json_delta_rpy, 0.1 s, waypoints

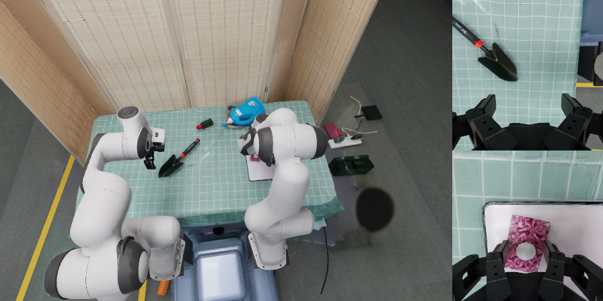R 461 -265 33, 1 0 -100, 0 -100 0, 46. L 329 248 299, -2 1 -100, -100 1 2, 85. Camera -192 -47 1241, 49 -3 -87, -9 -100 -1

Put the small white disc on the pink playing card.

{"right": {"position": {"x": -4.7, "y": 0.8, "z": 60.5}, "rotation": {"roll": 0.1, "pitch": 0.6, "yaw": 0.2}, "grip": 0.90}}
